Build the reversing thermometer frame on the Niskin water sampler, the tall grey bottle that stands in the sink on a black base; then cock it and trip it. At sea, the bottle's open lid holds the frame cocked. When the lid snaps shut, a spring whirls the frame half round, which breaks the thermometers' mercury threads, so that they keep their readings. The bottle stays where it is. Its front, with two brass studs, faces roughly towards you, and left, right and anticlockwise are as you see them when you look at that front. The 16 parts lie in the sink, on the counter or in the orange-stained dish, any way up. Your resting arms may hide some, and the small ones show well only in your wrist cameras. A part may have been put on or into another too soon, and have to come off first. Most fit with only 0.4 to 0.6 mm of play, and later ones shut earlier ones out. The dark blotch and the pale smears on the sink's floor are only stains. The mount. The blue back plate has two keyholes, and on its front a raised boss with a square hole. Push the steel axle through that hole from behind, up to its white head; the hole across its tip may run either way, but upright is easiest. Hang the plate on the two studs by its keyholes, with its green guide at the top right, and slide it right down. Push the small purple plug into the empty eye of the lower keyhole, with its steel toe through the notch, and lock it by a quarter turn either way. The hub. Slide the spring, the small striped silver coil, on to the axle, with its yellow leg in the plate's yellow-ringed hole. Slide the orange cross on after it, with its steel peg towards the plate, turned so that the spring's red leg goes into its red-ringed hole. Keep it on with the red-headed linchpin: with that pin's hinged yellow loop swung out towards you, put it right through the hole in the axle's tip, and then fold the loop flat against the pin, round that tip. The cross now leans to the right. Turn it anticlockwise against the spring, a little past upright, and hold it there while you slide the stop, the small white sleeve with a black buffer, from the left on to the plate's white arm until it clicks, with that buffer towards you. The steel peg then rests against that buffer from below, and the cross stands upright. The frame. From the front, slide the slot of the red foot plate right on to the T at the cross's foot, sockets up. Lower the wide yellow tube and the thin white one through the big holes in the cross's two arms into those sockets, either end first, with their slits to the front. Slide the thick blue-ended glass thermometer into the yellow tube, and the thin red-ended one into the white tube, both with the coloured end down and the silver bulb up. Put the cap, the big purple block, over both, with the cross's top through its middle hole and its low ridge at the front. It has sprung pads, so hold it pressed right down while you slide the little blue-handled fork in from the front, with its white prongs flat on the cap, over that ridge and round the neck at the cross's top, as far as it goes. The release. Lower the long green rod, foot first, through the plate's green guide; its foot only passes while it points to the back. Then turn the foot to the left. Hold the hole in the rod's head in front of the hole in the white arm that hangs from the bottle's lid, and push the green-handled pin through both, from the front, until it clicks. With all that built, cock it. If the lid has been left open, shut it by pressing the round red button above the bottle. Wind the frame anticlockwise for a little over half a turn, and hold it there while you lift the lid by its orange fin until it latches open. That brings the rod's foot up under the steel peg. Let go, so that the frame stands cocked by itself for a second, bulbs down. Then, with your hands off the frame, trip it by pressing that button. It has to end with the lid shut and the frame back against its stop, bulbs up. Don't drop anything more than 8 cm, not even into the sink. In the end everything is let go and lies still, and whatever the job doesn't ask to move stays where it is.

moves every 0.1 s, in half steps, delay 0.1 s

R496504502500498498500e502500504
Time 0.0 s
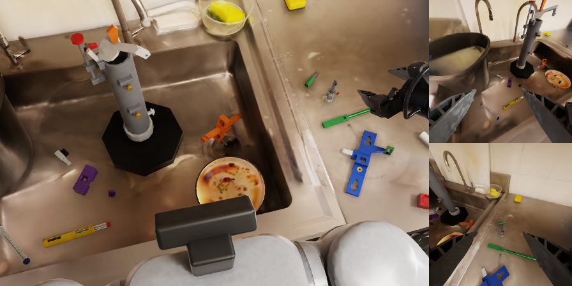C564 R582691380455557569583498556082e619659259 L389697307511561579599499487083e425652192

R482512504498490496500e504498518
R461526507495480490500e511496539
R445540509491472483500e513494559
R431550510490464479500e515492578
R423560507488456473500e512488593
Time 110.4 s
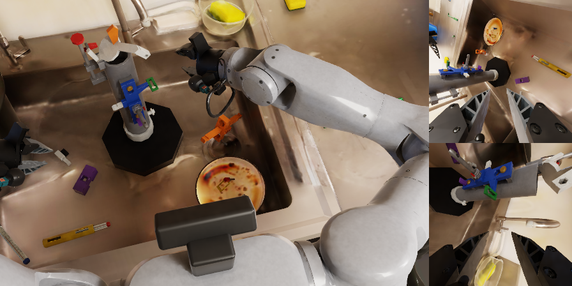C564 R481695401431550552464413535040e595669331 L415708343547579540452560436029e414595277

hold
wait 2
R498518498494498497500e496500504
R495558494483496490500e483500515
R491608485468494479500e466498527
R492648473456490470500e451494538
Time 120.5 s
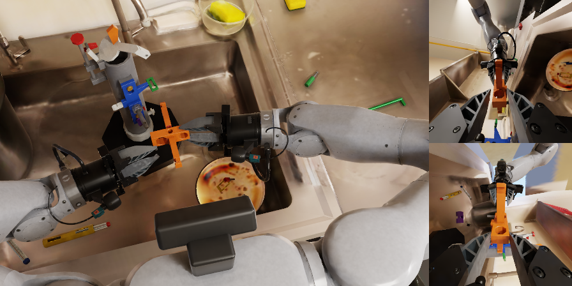C564 R483703355400505499495402518028e606660323 L472702345586504550505598482029e390631281

L508502503
L508502503
L508502503
L508502503
L508502503
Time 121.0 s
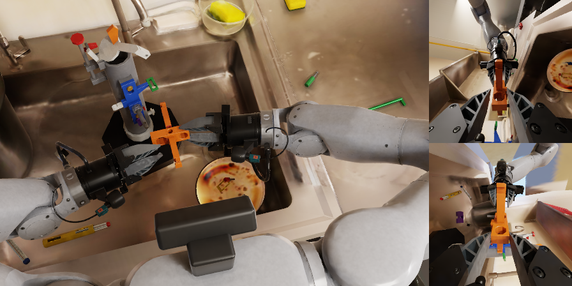C564 R483703355400505499495402518028e606660323 L474702346586504550505598482029e391632282

L510502503
L510502503
L508502503
L504502500
hold
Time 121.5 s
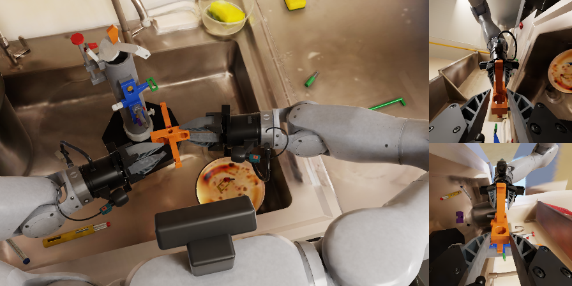C564 R483703355400505499495402518028e606660323 L475702347587504550505598482029e391632283

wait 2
L506502503
L508502505
L509500507
L507500507
L507500507
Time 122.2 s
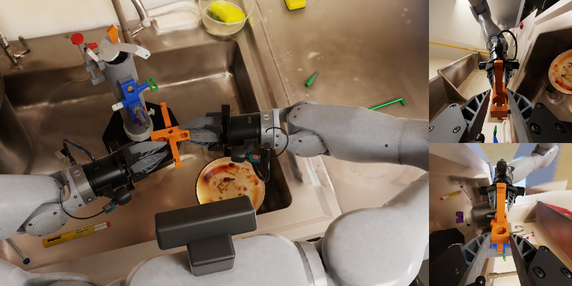C564 R483703355400505499495402518028e606660323 L477702348587504550505598482029e392632285

L505502506
L506502505
L506502505
L504500504
L504500504
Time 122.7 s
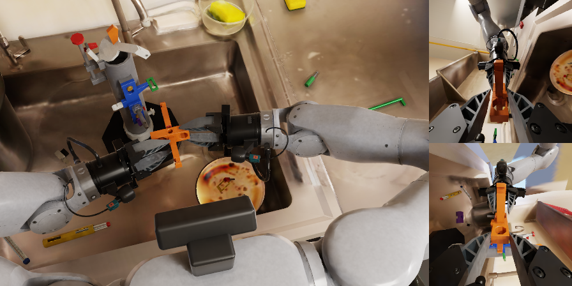C564 R483703355400505499495402518028e606660323 L478702349587504550505598482029e392632286

L504502504
L506502505
L505502506
L506500505
L504500504
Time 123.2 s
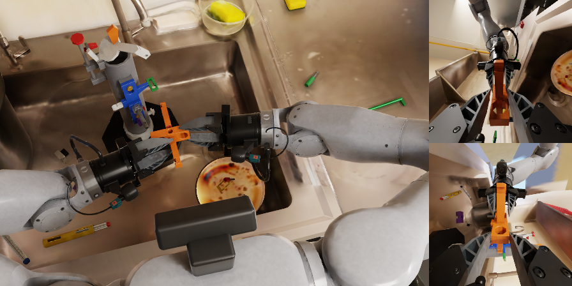C564 R483703355400505499495402518028e606660323 L479702349587505550505598482029e393633287

L504500504
L504502502500498500471
L502502502500498500471
L502500498498500500485
L500500498500500500487
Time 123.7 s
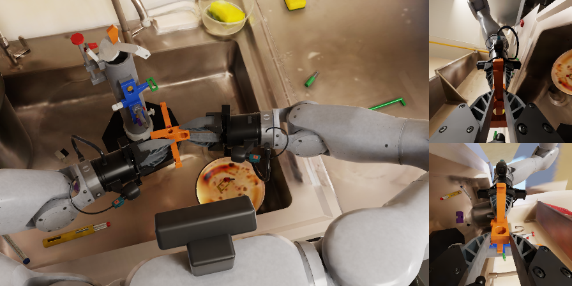C564 R483703355400505499495402518028e606660323 L480702350586505551505598482014e393633288

L500500498500500500487
L502498498500500500487
L502498498
L500500498
L500500498
L502498500
R500500500500500500514 L502498500
R500500500500500500509 L500498498
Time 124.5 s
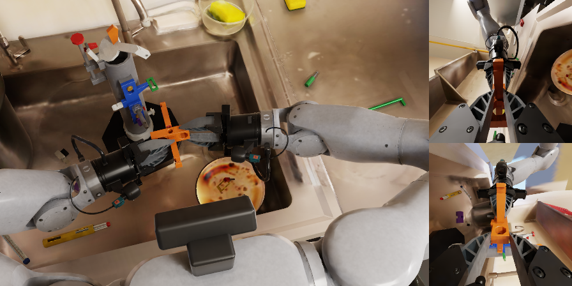C564 R483703355400505499495402518028e606660323 L480702350586505551505598482014e393633288

R500500500500500500507 L500500498
L500500500
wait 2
R524500500
R546498500
R554480505
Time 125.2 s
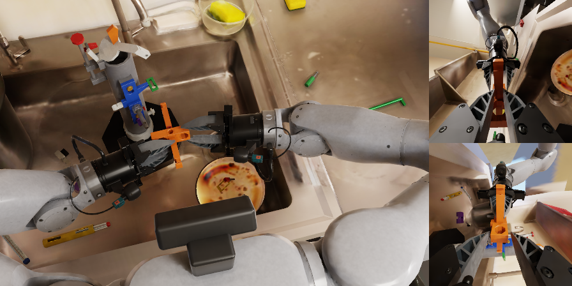C564 R487703354400504498496402518037e608659320 L480703350586505551505598482014e393633288

R548462504
R528440506
R512426505
R502450502
R502482502
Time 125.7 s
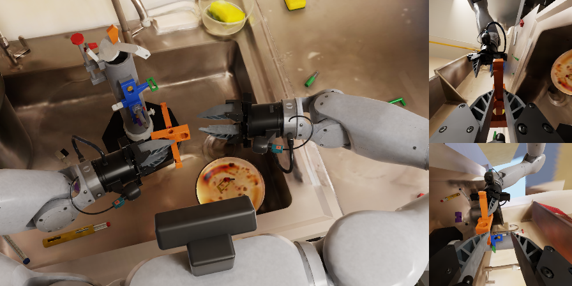C564 R492690355400504499496402518037e613655313 L480703350586505551505598482014e393633288

hold
hold
L502506496502504504490e502496504
L509522489506510519490e509488513
L514546479515518537490e520478524
L512566473524526552490e531468535
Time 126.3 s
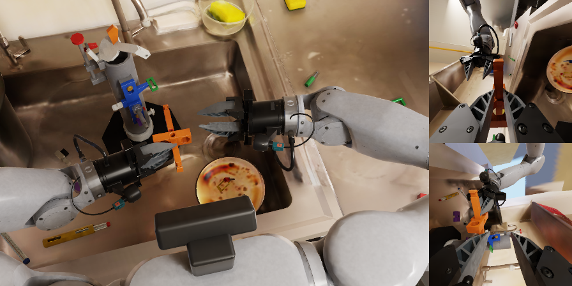C564 R493690355400504499495402518037e613655313 L482709347588517543485598491014e397629292

L500578472533534563490e543458542
L484582479540538572490e552450545
L464576495548540574490e562444544
L451558510554542573490e571442540
L444540525558542569490e575442537
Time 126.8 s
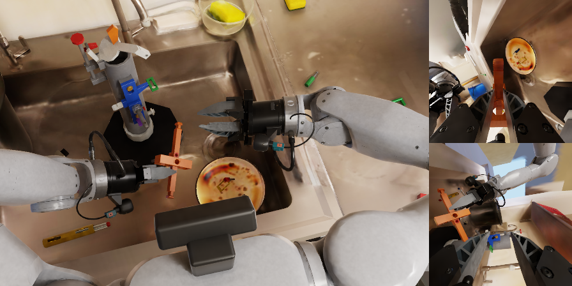C564 R493690355400504499495402518037e613655313 L476727344579554530438570536014e408619300

L447516536559544561490e580444531
L454496540558544551490e580450525
L464480541553542543490e579456517
L475474534545538534490e571462512
L483470529538532525490e562470507
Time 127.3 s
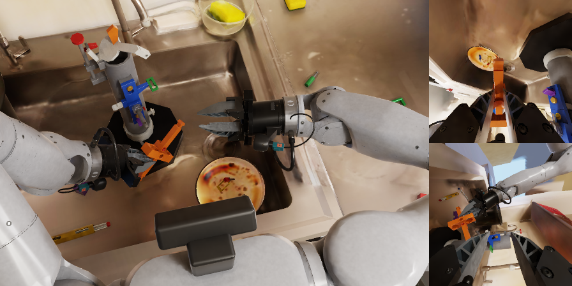C564 R493690355400505499495402518037e613655313 L466725353564569535446507584014e427607306

L490476519527524518490e546478502
L495484512515514511490e528486500
L497492506506506505490e512494499
L496496504
L498498502
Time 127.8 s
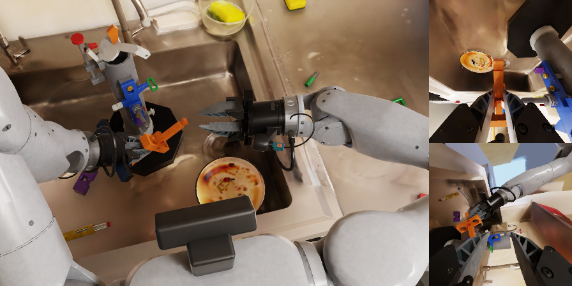C564 R493690355400505499495402518037e613655313 L466722355562570535454496589014e433604307

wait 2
L496498504
L495498506
L495498508
L495498510e481502492
L493500509e477502492
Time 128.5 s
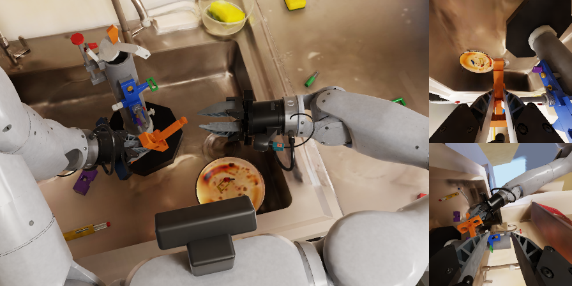C564 R493690355400505499495402518037e613655313 L465722356562570535454496589014e432604307

L497496510
L497498508
L497500508
L495500508
L495500506
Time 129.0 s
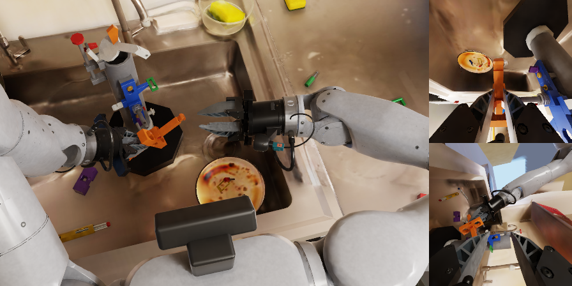C564 R493690355400505499495402518037e613655313 L464722358562570535454496589014e430605306

L498500504e488502495
Le488500495
hold
hold
hold
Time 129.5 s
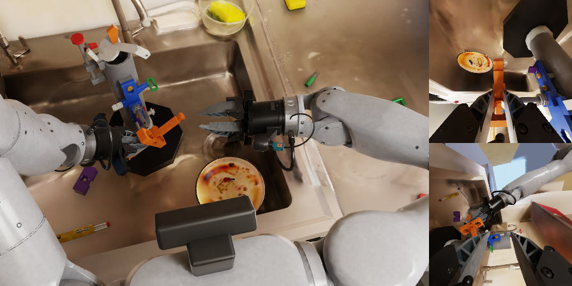C564 R493690355400505499495402518037e613655313 L464722358562570535454496589014e429605306

L498498504
L498498504498498500490
L498496504
L500494504
L500494504498498500490
L498496504
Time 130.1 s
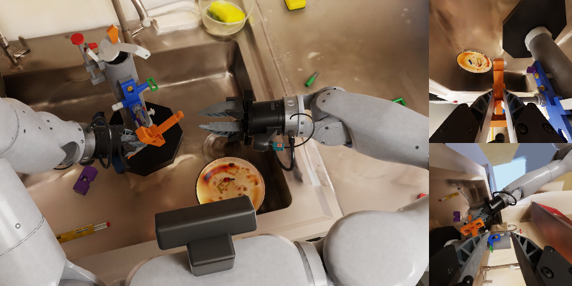C564 R493690355400505499495402518037e613655313 L463721359562571535453498588014e428605305

L500496504
hold
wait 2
L500498500500498498490
hold
L500498500
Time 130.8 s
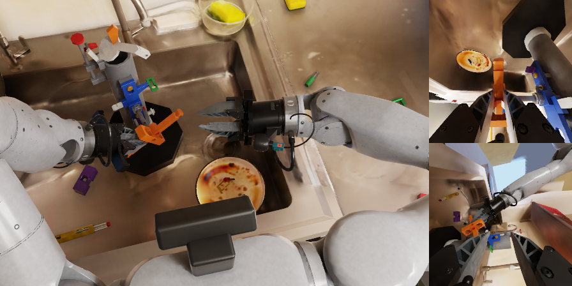C564 R493690355400505499495402518037e613655313 L463721360562570535452498588014e428604305

L500500500
L498500502
L498500504
L495500506
L497500506
L497500506
L497502506
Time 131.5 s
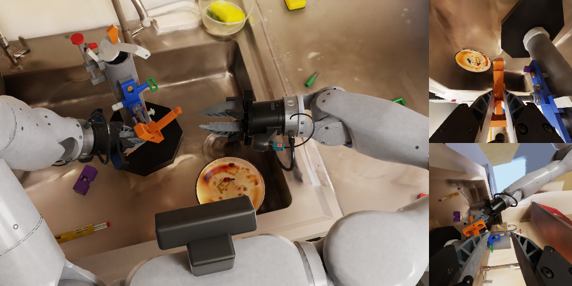C564 R493690355400505499495402518037e613655313 L462721361562570535452498588014e428605305

L495502506
L495500506
L495500508
L497502506
L498502504
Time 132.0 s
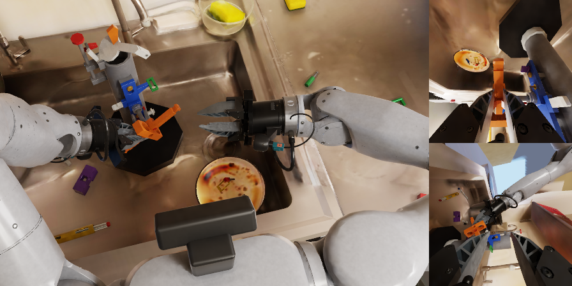C564 R493690355400505499495402518037e613655313 L461721363562570536452498588014e427605305

L497500506
L497500508
L497500506
L495502506
L498502504
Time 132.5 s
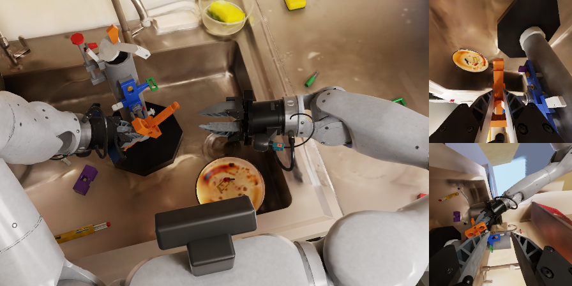C564 R493690355400505499495402518037e613655313 L461721364562570535452498588014e427606305

L497500506
L497500506
L495500508
L495502506
L497502506
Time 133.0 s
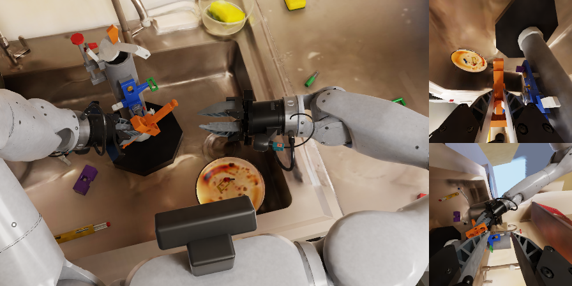C564 R493690355400505499495402518037e613655313 L460721366562570535452498588014e426607306

L498500504
L498500504
L497500506
L497500508
L495500508
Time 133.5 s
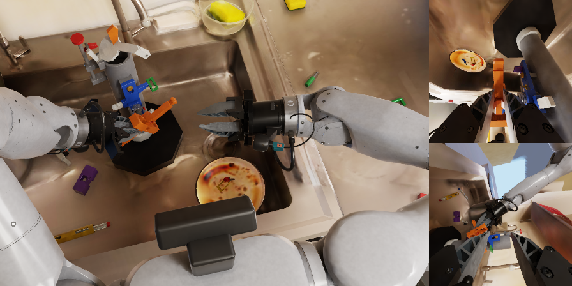C564 R493690355400505499495402518037e613655313 L459720367562570535452498588014e426607306

L495500508
L497500506
L497500506
L497500506
L495500508
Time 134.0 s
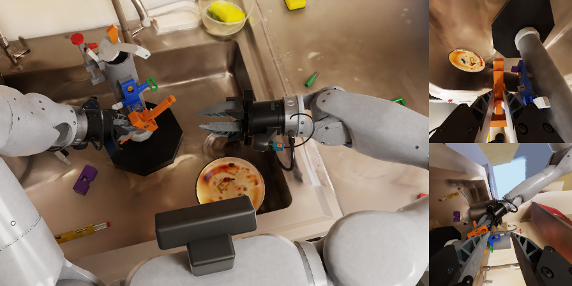C564 R493690355400505499495402518037e613655313 L458720368562570535452498588014e426608306

L497500508
L497500508
L497500506
L495500506
L495500508
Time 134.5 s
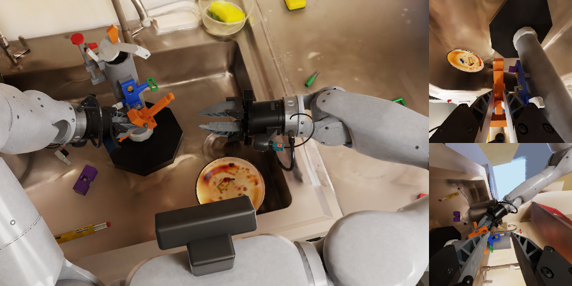C564 R493690355400505499495402518037e613655313 L458720370562570535452498588014e425608307

L497500508
L497500508
L495500508
L497500506
L498500504
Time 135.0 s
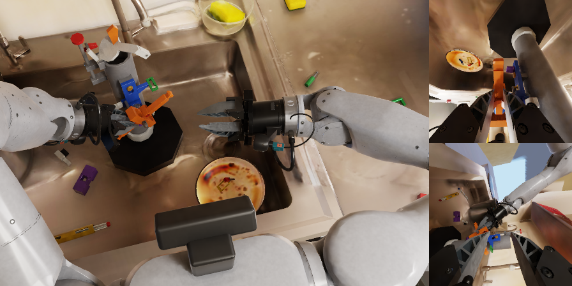C564 R493690355400505499495402518037e613655313 L457721371562570535453498588014e425609307

L498500504
L498500504
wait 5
L498500502
L498498502
L498498502500500500514
L498498502500500500509
L498500502500500500505
L500500498
hold
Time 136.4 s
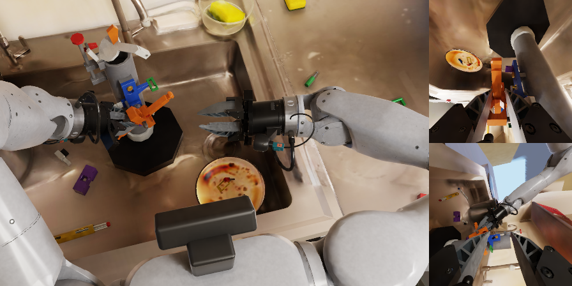C564 R493690355400505499495402518037e613655313 L457720371562570535452498588022e425608306

hold
L481478486
L462456475
L474470476
L502494476
L519504471502500500500
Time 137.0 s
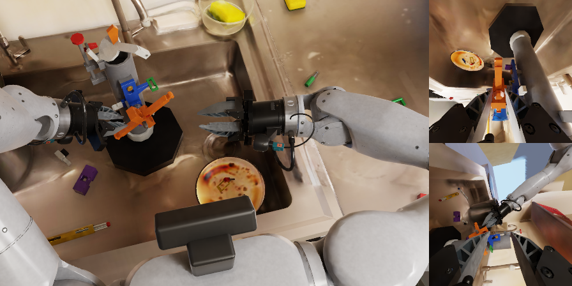C564 R493690355400505499495402518037e613655313 L453715367562570535452498588022e423605302

L518504473
L518506473
L512504483
L514506483
L517510483502500502500
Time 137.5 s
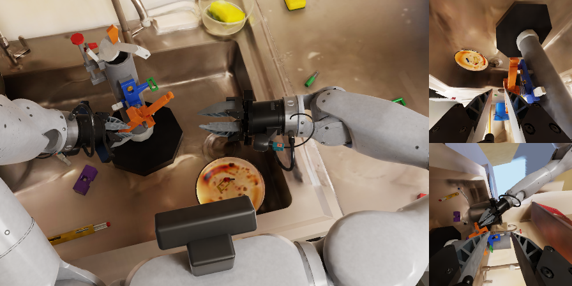C564 R493690355400505499495402518037e613655313 L457716362562570536452497588022e425603302

L522512480
L524512478
L526512480
L526512480
L524512480502500500500
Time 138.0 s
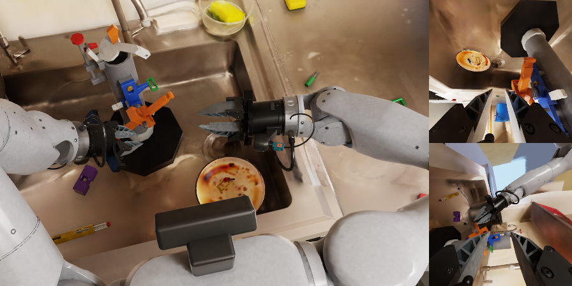C564 R493690355400505499495402518037e613655313 L462719358561570537451496587022e428602303

L524514480
L524514476
L526514478
L526514478
L526514478500502502500
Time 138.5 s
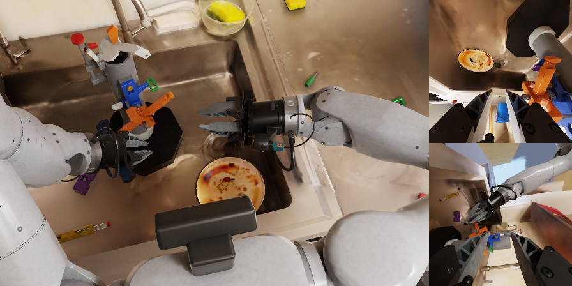C564 R493690355400505499495402518037e613655313 L467722354561569539451495587022e430603304

L522512478
L522512480e496504502
L515510485e488506499
L515506487
L515508487
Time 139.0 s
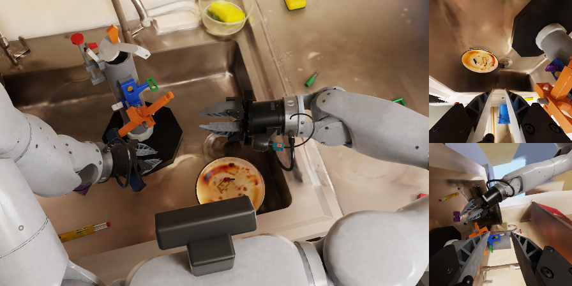C564 R493690355400505499495402518037e613655313 L472724351560570539451494587022e431604306

L515508485500500500500
L513508485
L513508487
L513508489
L513506489e494504501
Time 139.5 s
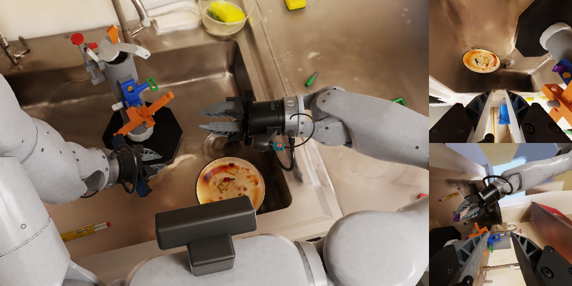C564 R493690355400505499495402518037e613655313 L474725349560570539451493587022e432604306

L511504489e492504499
L509504491
L507504491
L507506491500500500500
L509506493
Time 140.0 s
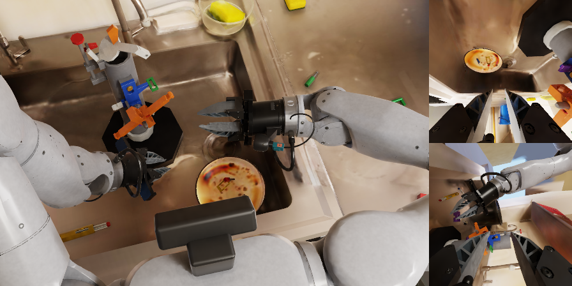C564 R493690355400505499495402518037e613655312 L476726347560570540451493587022e431605307

L509504491
L509504491
L509504491
L509504491
L509504493
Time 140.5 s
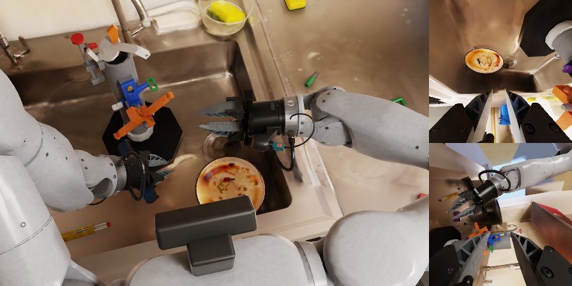C564 R493690355400505499495402518037e613655312 L477727346560570540451493587022e432605308

L509504493e494504501
L509504491502502500500e492504501
L505504492
L503502494
L502500496
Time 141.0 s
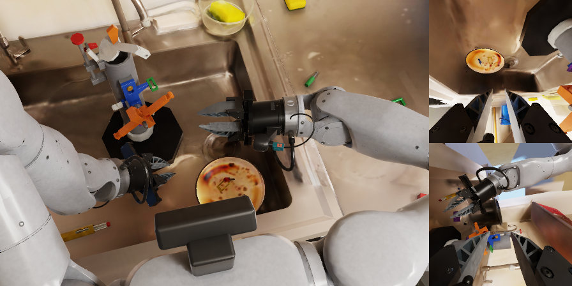C564 R493690355400505499495402518037e613655312 L479728345560570540451492587022e431607309

hold
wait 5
L506508503e499508506
L520530506498500498500e494532522
L537558511496502496500e488564541
L553578513497502492500e483594553
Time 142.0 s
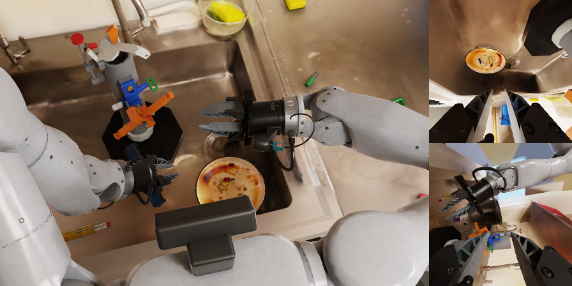C564 R493690355400505499495402518037e613655312 L483733347561569539452493587022e430614312

L565592514499498490500e481618553
L571598510497494488500e484630545
L570594506497492488500e487632533
L558584503497490490500e490620519
L544566500497488492500e493598507
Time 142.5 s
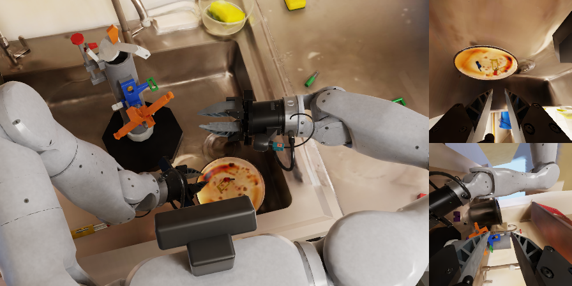C564 R493690355400505499495402518037e613655312 L499755350565563542447498585022e427640322

L526542498498492496500e496562502
L510520497e498528500
L500506502
L498502502
hold
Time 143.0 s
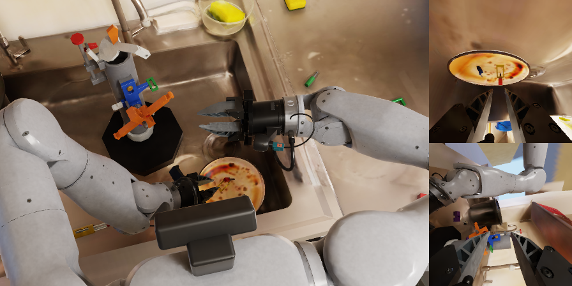C564 R493690355400505499495402518037e613655312 L503760350565562544444500583022e427651323

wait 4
L505508508
L513516513
L521518512500498500500
L523518510
L516512505
L513512507
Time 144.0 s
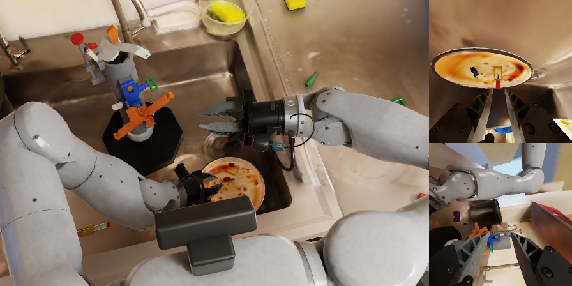C564 R493690355400505499495402518037e613655312 L506764353564562545443499582022e429655323

L517516508
L521516510
L514510503
L512508503
L512510503
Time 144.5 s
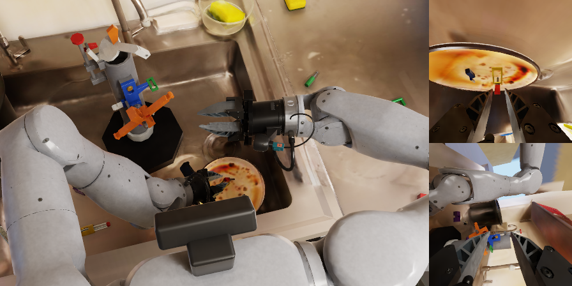C564 R493690355400505499495402518037e613655312 L508767355564562545443499582022e431658324

L512508501
L508506501
L506504499500500500478
L504502498500500500478
L504500496500502500490
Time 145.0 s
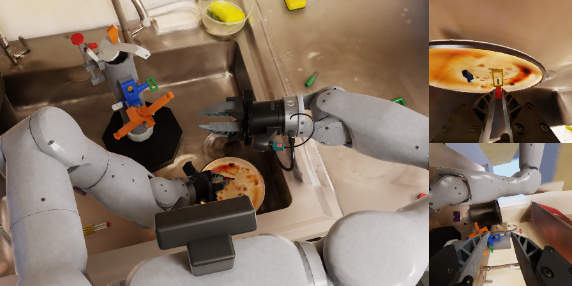C564 R493690355400505499495402518037e613655312 L510768356564562546442499582010e432659324

L502500496498502500491
L502500498498502500491
L500488498
L496474498
L494456495
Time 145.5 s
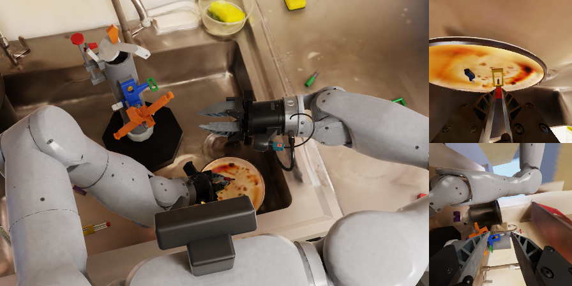C564 R493690355400505499495402518037e613655312 L510765355564563544443500582010e431656324

L492444495
L496462498
L498486502
hold
hold
